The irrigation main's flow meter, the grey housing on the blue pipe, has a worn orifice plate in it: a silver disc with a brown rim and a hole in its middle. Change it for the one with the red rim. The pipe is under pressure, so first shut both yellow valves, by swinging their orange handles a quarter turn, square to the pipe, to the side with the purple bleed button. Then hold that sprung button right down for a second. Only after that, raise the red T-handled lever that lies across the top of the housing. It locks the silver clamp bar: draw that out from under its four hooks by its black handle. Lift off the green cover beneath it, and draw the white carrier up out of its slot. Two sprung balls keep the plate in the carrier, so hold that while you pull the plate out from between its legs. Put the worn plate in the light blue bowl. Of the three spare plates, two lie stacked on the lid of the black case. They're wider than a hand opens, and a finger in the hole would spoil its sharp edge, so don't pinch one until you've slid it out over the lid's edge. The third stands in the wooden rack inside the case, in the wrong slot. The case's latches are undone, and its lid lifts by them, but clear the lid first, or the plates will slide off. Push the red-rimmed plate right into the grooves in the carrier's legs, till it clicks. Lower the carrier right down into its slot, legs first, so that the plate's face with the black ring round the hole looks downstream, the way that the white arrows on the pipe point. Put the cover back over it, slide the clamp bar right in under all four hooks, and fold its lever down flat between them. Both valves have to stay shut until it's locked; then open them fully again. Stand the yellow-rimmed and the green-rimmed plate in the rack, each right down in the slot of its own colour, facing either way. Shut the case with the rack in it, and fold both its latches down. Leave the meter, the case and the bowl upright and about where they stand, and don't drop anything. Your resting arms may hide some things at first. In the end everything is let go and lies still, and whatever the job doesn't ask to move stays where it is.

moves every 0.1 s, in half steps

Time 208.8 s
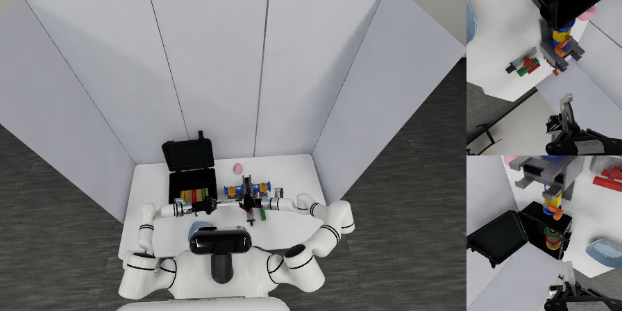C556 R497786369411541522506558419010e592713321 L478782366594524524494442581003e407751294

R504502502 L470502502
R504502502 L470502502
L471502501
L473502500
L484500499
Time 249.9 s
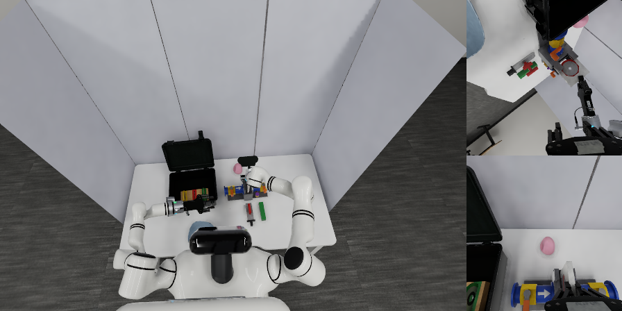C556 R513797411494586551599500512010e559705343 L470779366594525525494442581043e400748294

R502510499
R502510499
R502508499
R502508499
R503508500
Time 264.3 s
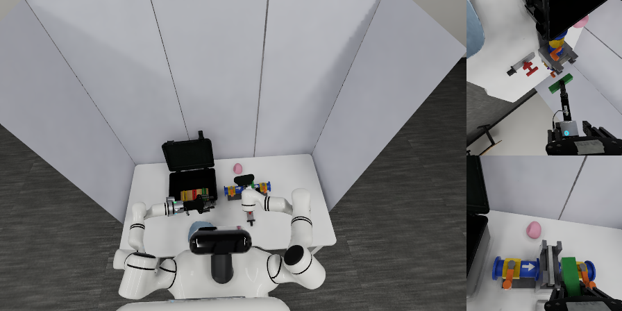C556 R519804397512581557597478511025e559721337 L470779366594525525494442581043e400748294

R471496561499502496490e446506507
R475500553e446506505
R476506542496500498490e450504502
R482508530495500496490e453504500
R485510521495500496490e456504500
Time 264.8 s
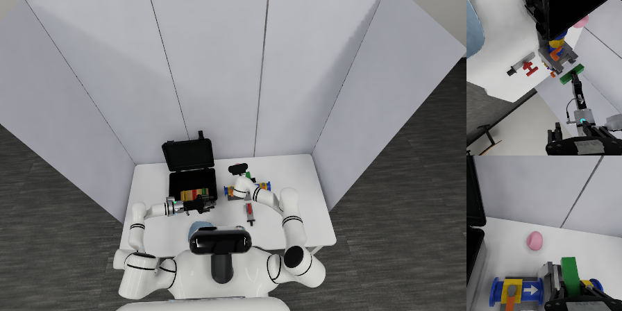C556 R515804409515582555596475511025e547722338 L470779366594525525494442581043e400748294

R487512512493500498490e462502498
R490510507e472502498
R494506502497500500490e482502499
R497504500e490502500
hold
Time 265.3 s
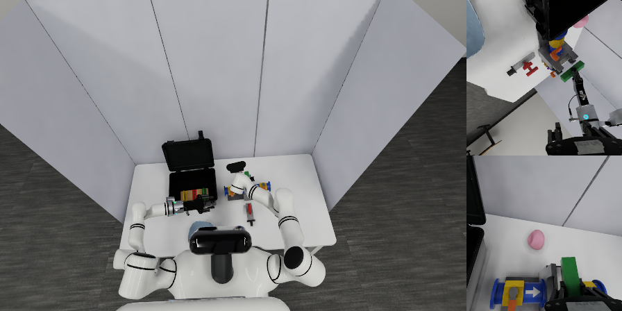C556 R514806411516583553596474511025e542723338 L470779366594525525494442581043e400748294

hold
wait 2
R498506501
R500510500
R499510498
R500510500
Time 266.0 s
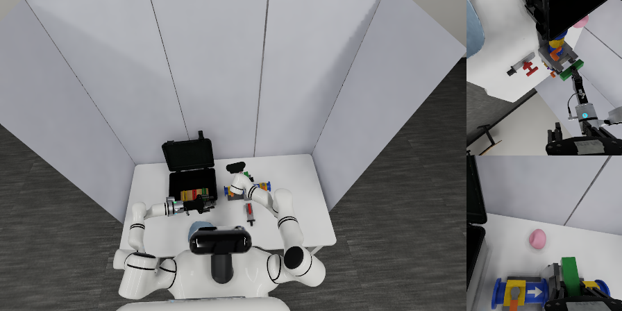C556 R513807411516584552596474512025e541723338 L470779366594525525494442581043e400748294

R503508500
R503506500
R503506500
R504508499
R504508499
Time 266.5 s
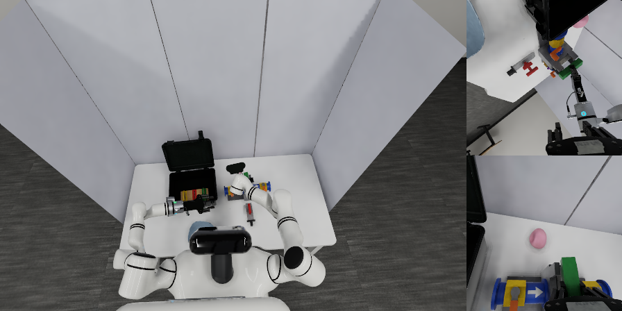C556 R513809411516584553596474512025e541724337 L470779366594525525494442581043e400748294

R503506500
R500504500
R497502500
R494502499
R497502500501500504490
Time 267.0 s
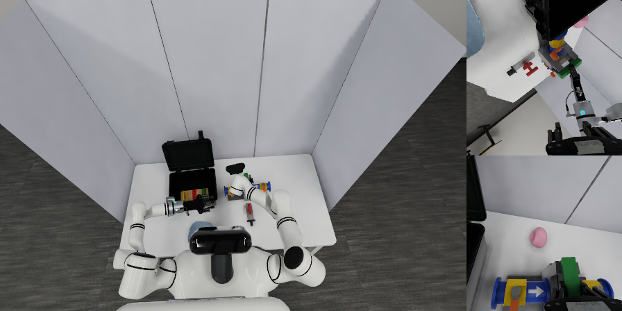C556 R513810411516584552596475511025e541724337 L470779366594525525494442581043e400748294

R500504500500500510490e524494505
R501506502499500513490e532494506
R501504502498500514490
R501504502498500511490
R502506499498500511490
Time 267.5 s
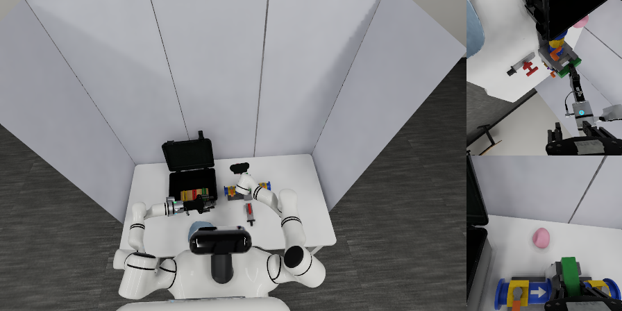C556 R513811411508585552598484512025e547724338 L470779366594525525494442581043e400748294

R502504499500500507490
hold
hold
hold
R500508500497500512490
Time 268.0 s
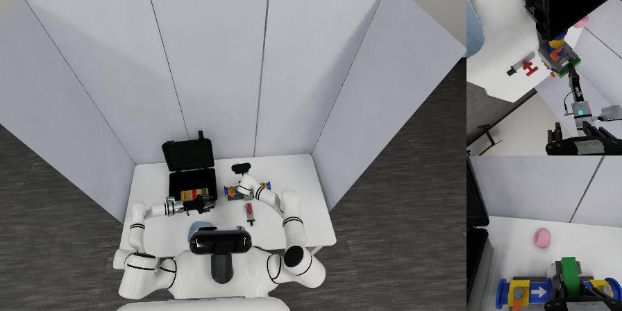C556 R513811411505586551599487512025e549724337 L470779366594525525494442581043e400748294

R503516500496500525490
R504520499498500521490
R504522499499500513490
R502522499
R502524499
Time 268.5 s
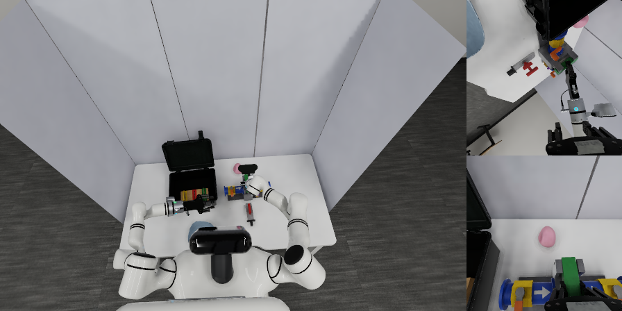C556 R513816411494586551599500512025e556727335 L470779366594525525494442581043e400748294

R500522497
R502518499
R502512499
R503506498
R502502499499500498516
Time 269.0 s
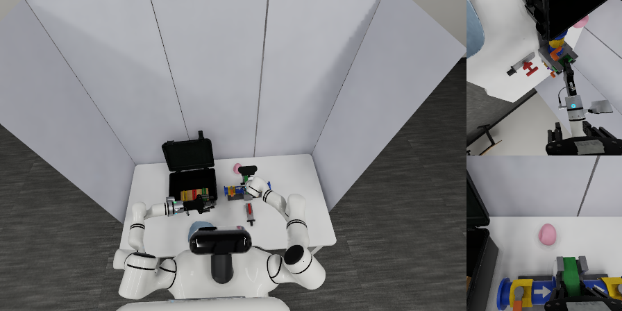C556 R513819411494586550599500512025e554728334 L470779366594525525494442581043e400748294

R502502499499500498516
R502500499500500500514
hold
hold
R504500502
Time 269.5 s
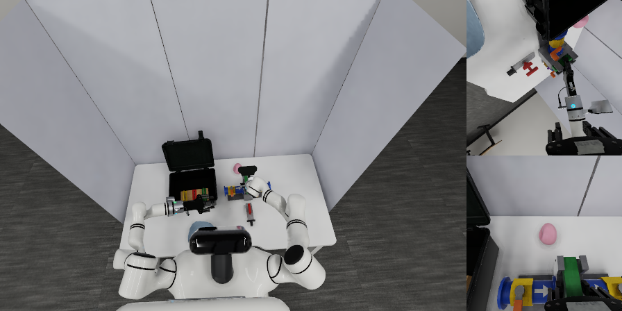C556 R513819411493586550599500512040e554728334 L470779366594525525494442581043e400748294

hold
R503490500
R500482500
R500478500
R500476500
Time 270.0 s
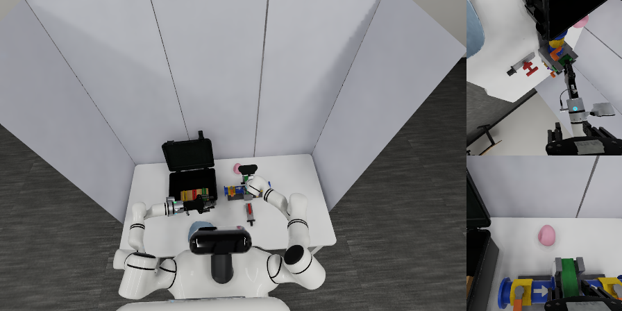C556 R514816411494586550599500512040e556727335 L470779366594525525494442581043e400748294

R500474500
R500474500
R498476497500500500495
R498476494500500500495
R498476494500500500492
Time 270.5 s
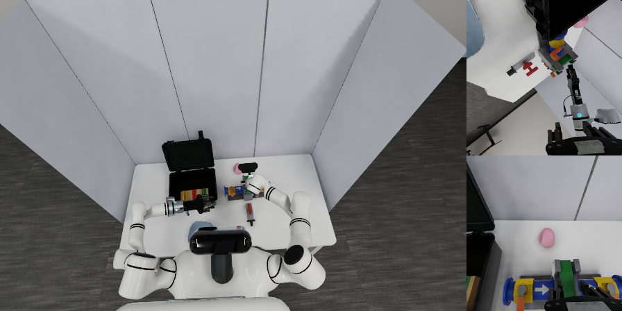C556 R514810410494586550599500512035e559725336 L470779366594525525494442581043e400748294

R500476493500500500494
R499486496
R499496498
hold
hold
R500500493e502502499
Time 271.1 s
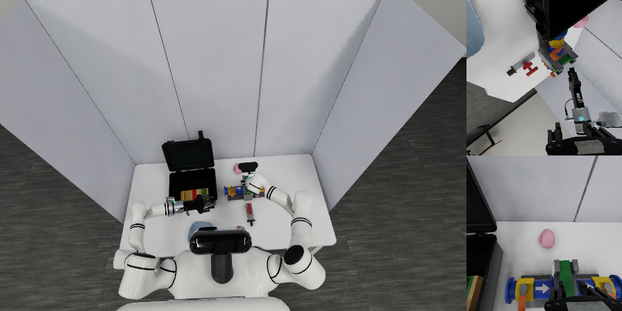C556 R514807409494586550599500512031e560724336 L470779366594525525494442581043e400748294

R498504474496498498500e506506495
R499506451494496495500e510514490
R498504432494496495500e514520485
R496500421494496495500e517524480
R503490419495496494500e518526477
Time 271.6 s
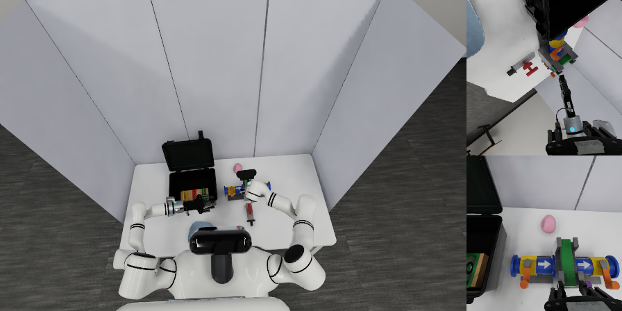C556 R514807394497589546599496515031e564727332 L470779366594525525494442581043e400748294

R506482421498498494500e518528474
R512474429502500496500e517526473
R514470438503502498500e517524473
R515470452503502498500e513520478
R511476465503502500500e509516481
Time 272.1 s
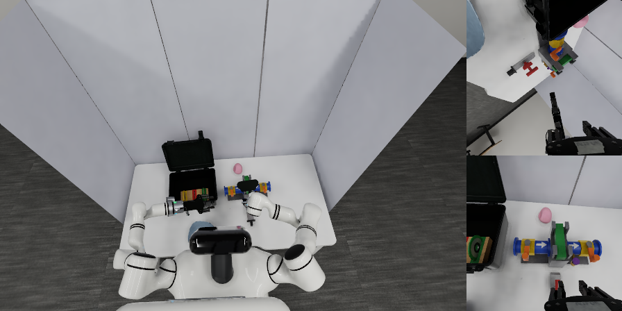C556 R517800379500588548599492514031e568733327 L470779366594525525494442581043e400748294

R507486480e506510488
R503496490e502504496
hold
hold
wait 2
R503510500502502499500e501506494
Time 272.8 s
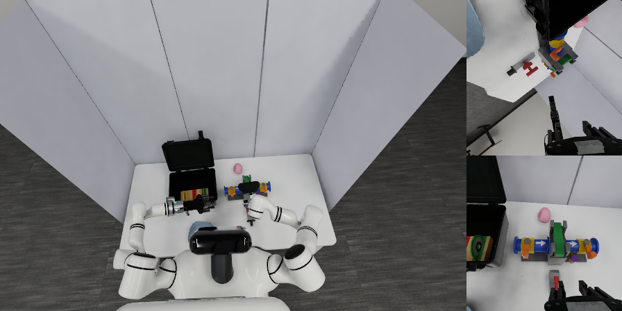C556 R518799377500587549599493513031e569735324 L470779366594525525494442581043e400748294

R510540497501506502500e505518479
R515580487501510504500e512532459
R520608473502510506500e515542442
R515620457502506506500e515544432
R508620440499500506500e510542429
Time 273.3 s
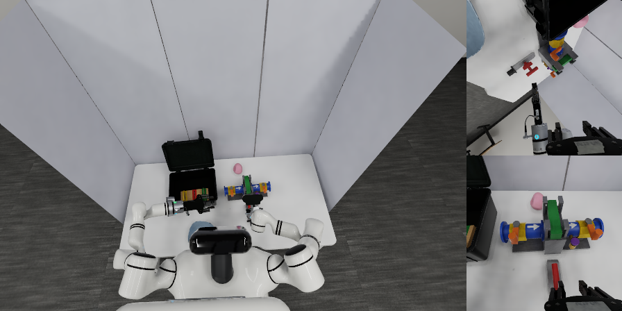C556 R522822371500586551600496508031e572742313 L470779366594525525494442581043e400748294

R494606430499494506500e506536431
R488584432498494507500e503526443
R489550454498494507500e503516463
R494518482e501506484
R499504496
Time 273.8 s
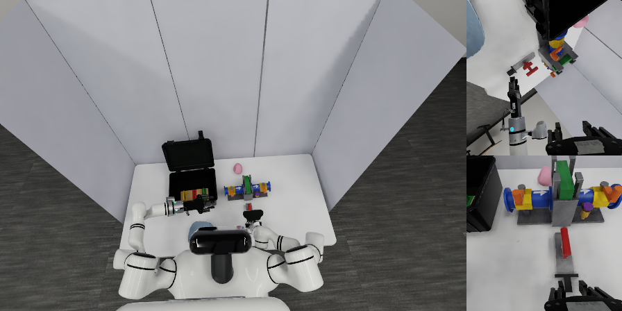C556 R520836359494587550599500512031e572747303 L470779366594525525494442581043e400748294

hold
hold
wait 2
R499510506
R497516512
R494518512
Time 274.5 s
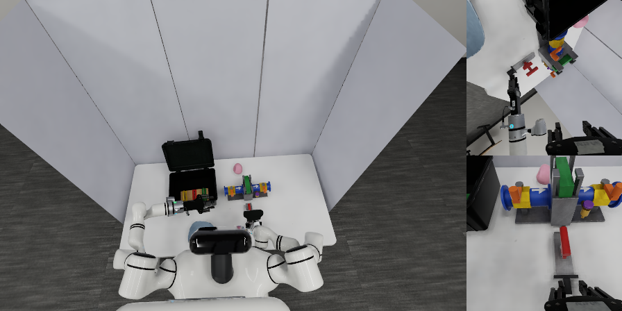C556 R520839361494587549599500512031e572748303 L470779366594525525494442581043e400748294

R493518508
R495512504
R495510504
R495514504
R497514500
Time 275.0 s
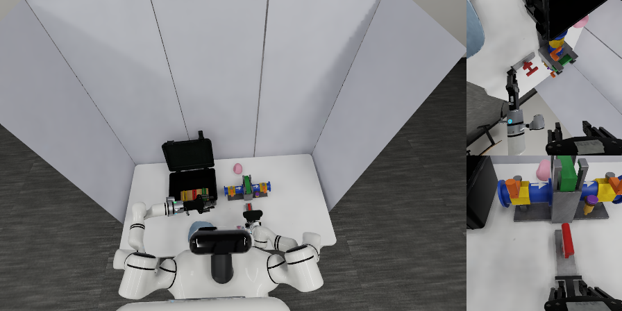C556 R520843361494587549599500512031e570748303 L470779366594525525494442581043e400748294

R497512500
R496512501
R497508500
hold
hold
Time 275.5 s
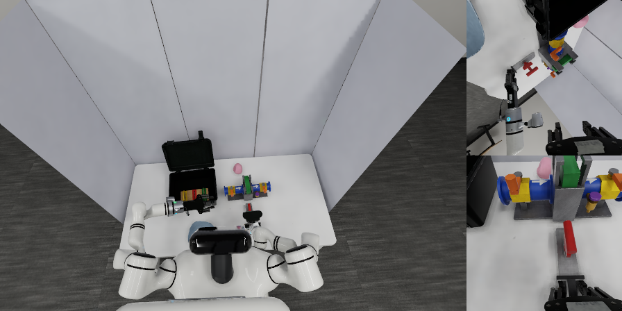C556 R519845361494587550599500512031e569749303 L470779366594525525494442581043e400748294

R500500500500500500469
R500500500500500500469
R500500500500500500482
R500500500500500500487
R500500500500500500487
R500500500500500500487
R500492500
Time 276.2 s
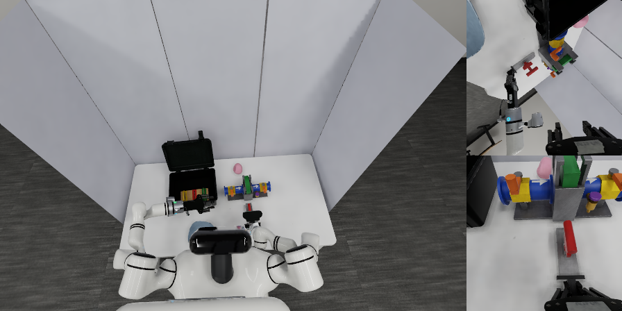C556 R519845361494587549599500512014e569749303 L470779366594525525494442581043e400748294

R500484500
R501480502
R502480503e511490515
R502478503e509490516
R501476504
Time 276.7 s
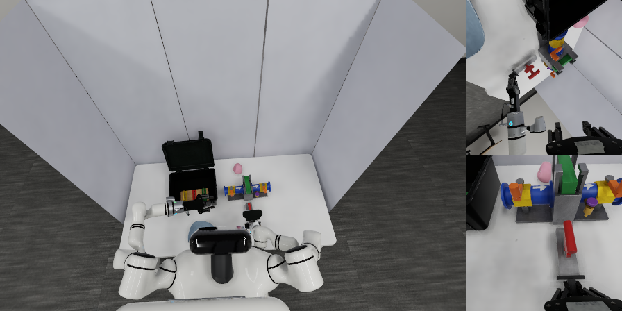C556 R519840361494587549599500512014e571747305 L470779366594525525494442581043e400748294

R501486504
R501494504
R501498504
R501498504
R500496503
R501498502
R501488504e502498503
R498460511500502500490e508494507
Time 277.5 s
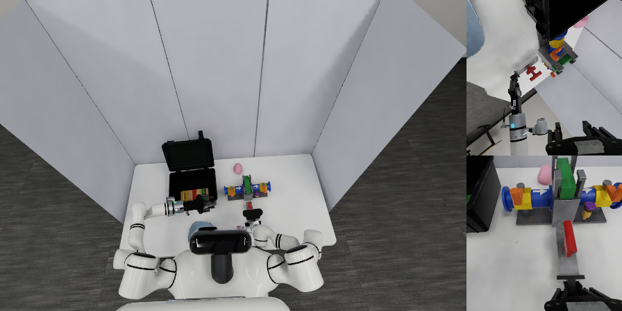C556 R519837362494587549599500512014e572747306 L470779366594525525494442581043e400748294

R497426512501504502490e511490512
R497404510e515486514
R502402503e516484515
R505416496500498497490e512486513
R505446494e507490510
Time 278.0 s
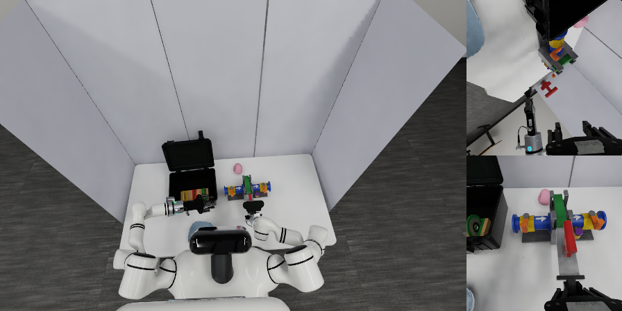C556 R519815363495586550599500511014e575744308 L470779366594525525494442581043e400748294

R503478498e505496504
R502496499
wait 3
R498500504
R497500510
R497500512
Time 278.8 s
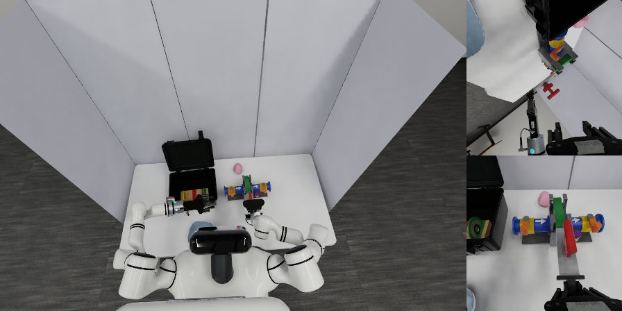C556 R519814364495586550599500511014e575743309 L470779366594525525494442581043e400748294

R495500511501498502490
R497500510
R502500509
R503500510
R500500510
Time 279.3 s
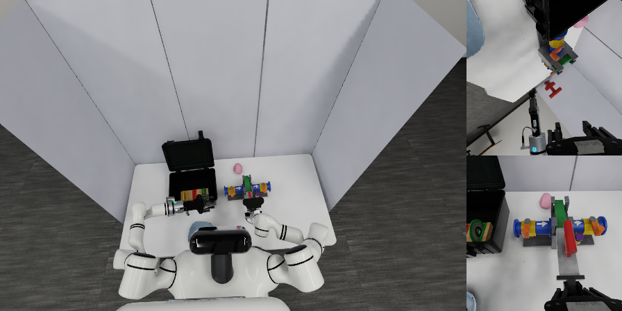C556 R519814366494586550599500512014e575742310 L470779366594525525494442581043e400748294

R500500507
R500500507
R499500506
R499500506
R499502506
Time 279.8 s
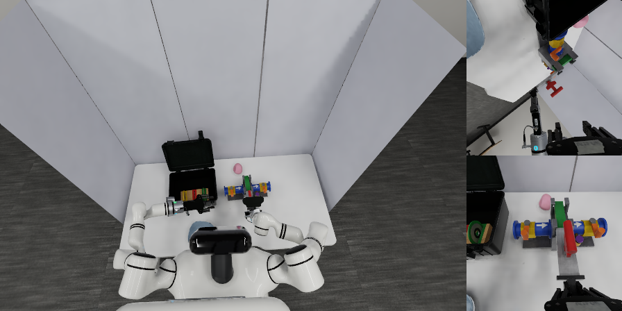C556 R519814367494586550599500512014e574742311 L470779366594525525494442581043e400748294

R500500507
R499500506
R499500506
R500500507
R499500508
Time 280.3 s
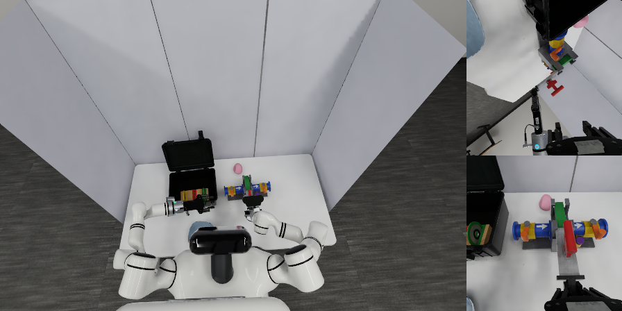C556 R518814369494586550599500512014e574742312 L470779366594525525494442581043e400748294

R499500508
R499498506
hold
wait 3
R498500514
R498500524
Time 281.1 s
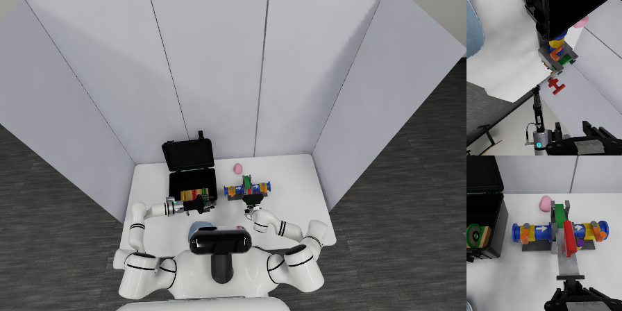C556 R518814371494586550599500512014e574741313 L470779366594525525494442581043e400748294

R497502527
R497502527
R497502527
R497500527
R496500525
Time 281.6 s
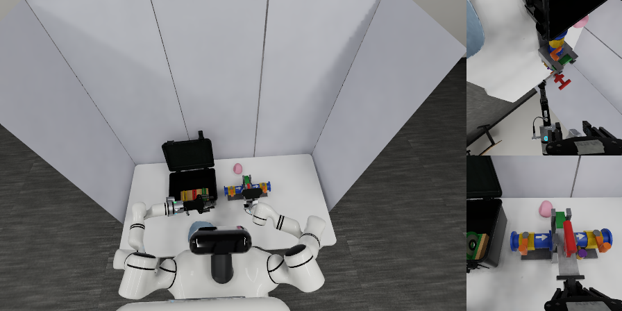C556 R518814378494586550599500512014e572740317 L470779366594525525494442581043e400748294

R496502525
R496502525
R493500525
R495500526
R495502526
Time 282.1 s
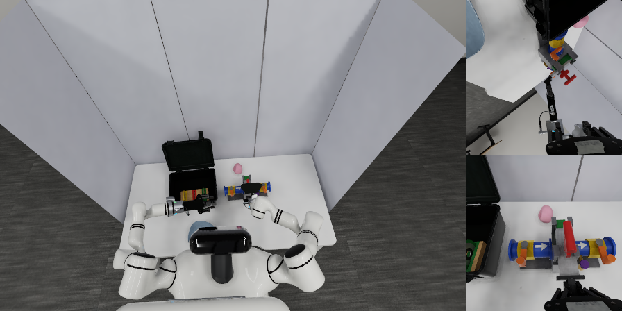C556 R517814385494586550599500512014e569738321 L470779366594525525494442581043e400748294

R495502526
R495500524
R495500524
R495500524
R496500515
